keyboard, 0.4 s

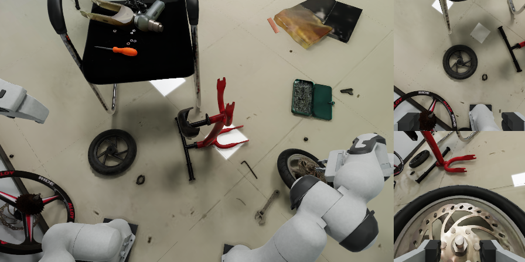R 588 1006 231, -71 69 12, 55 44 71, 36. L -502 550 271, 0 100 0, 98 0 -19, 78. Camera 1166, 0 92 38, 100 0 0

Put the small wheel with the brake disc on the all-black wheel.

R> a7 f7 w2 q1 x6
